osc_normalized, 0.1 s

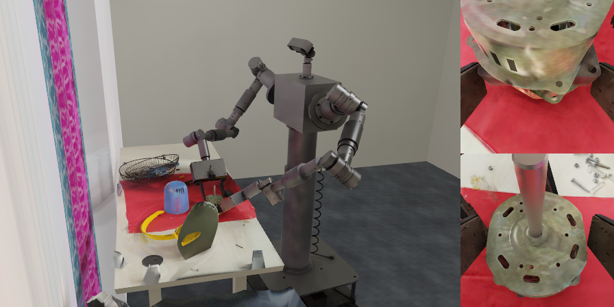R 442 111 81, 1 67 -75, 100 -1 0, 78. L 421 151 38, 39 -67 -64, -87 -50 -1, 78. Camera 940 1674 876, -32 -88 -34, -94 34 0

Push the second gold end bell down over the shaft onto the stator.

[0.000, 0.003, 0.023, 0.000, 0.000, 0.000, -1.00, -0.001, 0.003, 0.000, 0.000, 0.000, 0.000, -1.00]
